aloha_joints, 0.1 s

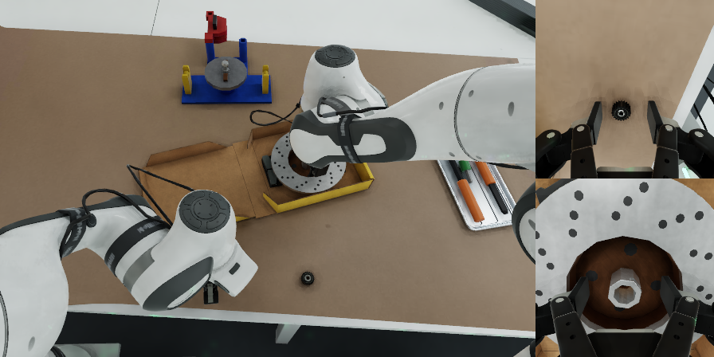R joints 19 17 12 -120 -5 138 106, 495 -102 27, 0 0 -100, -95 -33 0, 73. L joints -14 -18 -51 -159 -20 142 38, 197 107 16, -2 7 -100, -99 -15 1, 50. Camera -9 7 837, 49 -1 -87, 4 -100 4
[-0.237, -0.321, -0.898, -2.776, -0.348, 2.483, 0.655, 0.57, 0.334, 0.301, 0.206, -2.094, -0.079, 2.406, 1.849, 0.83]

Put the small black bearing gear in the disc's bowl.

[-0.238, -0.332, -0.899, -2.782, -0.348, 2.484, 0.655, 0.58, 0.338, 0.338, 0.202, -2.070, -0.089, 2.420, 1.855, 1.00]
